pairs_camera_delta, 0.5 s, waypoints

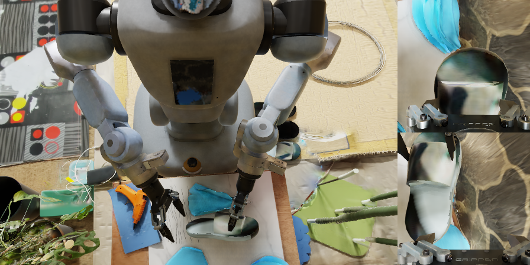R -55 278 818, 47 84 27, -24 41 -88, 103. L 104 275 857, -21 91 35, -32 27 -91, 85. Camera 1441, 1 -31 -95

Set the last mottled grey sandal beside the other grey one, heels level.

R: position x=-50 y=-7 z=-2 rotation rx=+0.0 ry=-0.1 rz=+0.9 grip=+1 | L: position x=+70 y=-130 z=+53 rotation rx=+6.1 ry=+3.9 rz=-2.3 grip=-41
